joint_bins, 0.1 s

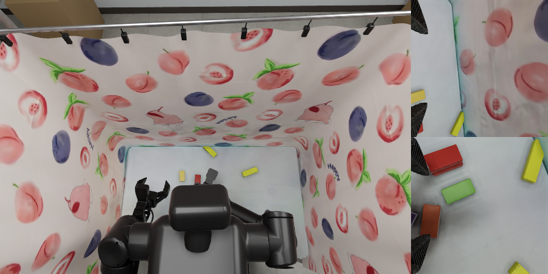R joints -4 -18 62 -98 -81 0 -80, 236 -27 53, 26 -12 -96, -42 -91 0, 85. L joints 58 8 5 -143 5 26 -5, 269 225 222, 80 -12 -59, -15 -99 1, 95. Camera 37 -31 1448, 34 2 -94, 0 -100 -2

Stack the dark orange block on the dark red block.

131 127 126 127 127 125 128 230 128 128 128 128 128 128 128 255
